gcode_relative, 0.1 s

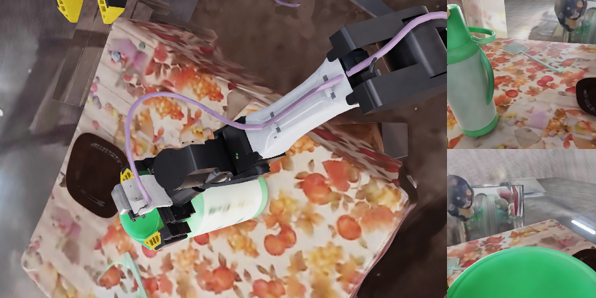R -510 94 162, -89 46 5, 46 89 1, 92. L -280 391 148, -92 -37 -12, -38 93 -1, 94. Camera -107 -298 711, -33 46 -83, 43 -71 -56

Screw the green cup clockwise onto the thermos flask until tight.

T1 G91 G1 X0.5 Y0.4 Z0.0 A-0.1 B0.1 C0.0 S86.5
T2 G91 G1 X0.0 Y0.0 Z0.0 A0.0 B0.0 C0.0 S94.4
